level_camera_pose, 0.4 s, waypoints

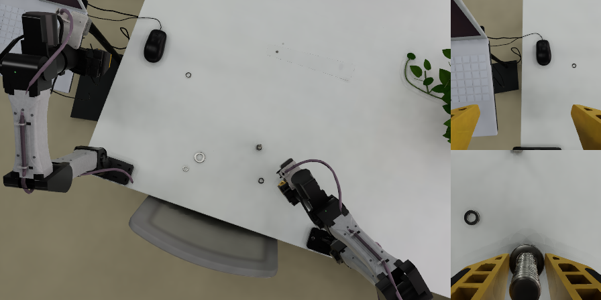R 204 1214 13, -29 88 38, 80 1 60, 35. L -347 932 331, 16 87 46, 95 0 -32, 94. Camera 1246, 0 100 9, 100 0 0
R551803253471588538580501560035 L413733333516587546595500468094

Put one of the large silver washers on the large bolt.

R551804253471588538580501560053 L413733333516587547595500468094
